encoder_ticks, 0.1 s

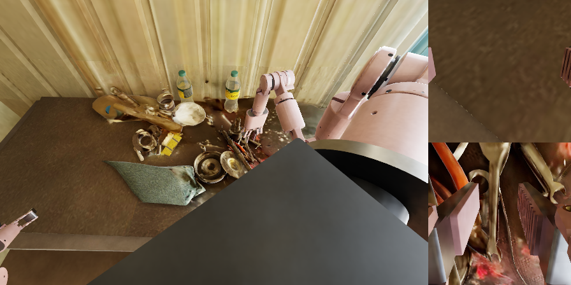R joints -91 83 129 -106 15 111 -1, 385 -484 69, 2 -1 -100, -32 -95 0, 29. L joints -82 -99 94 -100 18 43 -27, 586 435 97, 76 -1 -65, 2 -100 4, 81. Torso joints 189. Base. Head -35 54. Camera 52 -36 791, 47 -33 -82, -58 -81 0
1009,2996,3512,839,2222,3316,2037,29,1117,921,3123,913,2258,2534,1746,81,189,0,0,2048,1645,2666

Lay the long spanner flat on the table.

1008,3001,3500,882,2219,3273,2031,22,1117,921,3123,913,2258,2534,1746,81,189,0,0,2048,1646,2665
